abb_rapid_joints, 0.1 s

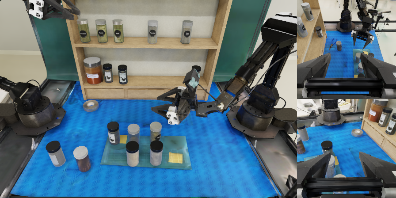R joints 34 4 41 -106 57 132, -87 -35 192, 36 91 -22, 93 -36 7, 53. L joints 1 -55 22 -2 53 1, -2 227 464, -1 -94 -35, -100 1 1, 53. Camera -621 5 603, 81 -1 -59, 0 -100 2
T_ROB_R: MoveAbsJ [33.9,4.4,41.1,-106.0,56.6,131.7], vmax, fine, tool0;
T_ROB_R: g_MoveTo 53.3;
T_ROB_L: MoveAbsJ [1.1,-54.9,22.1,-2.0,53.1,0.9], vmax, fine, tool0;
T_ROB_L: g_MoveTo 53.0;

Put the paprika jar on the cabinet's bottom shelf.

T_ROB_R: MoveAbsJ [36.6,4.0,46.9,-113.8,55.4,138.5], vmax, fine, tool0;
T_ROB_R: g_MoveTo 54.2;
T_ROB_L: g_MoveTo 54.1;
